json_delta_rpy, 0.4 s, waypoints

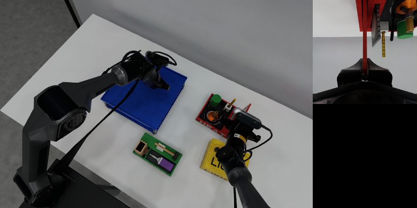R 549 -148 133, 90 -3 -44, 3 100 0, 5. L 503 208 127, 33 1 -94, -1 100 1, 0. Camera 167 1 835, 34 20 -92, 52 -86 0

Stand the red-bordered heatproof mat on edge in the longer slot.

{"right": {"position": {"x": 5.4, "y": -1.7, "z": -7.8}, "rotation": {"roll": 0.5, "pitch": 4.0, "yaw": -0.5}, "grip": 0.00}, "left": {"position": {"x": 0.1, "y": -0.2, "z": 0.1}, "rotation": {"roll": -0.1, "pitch": 0.0, "yaw": 0.0}}}
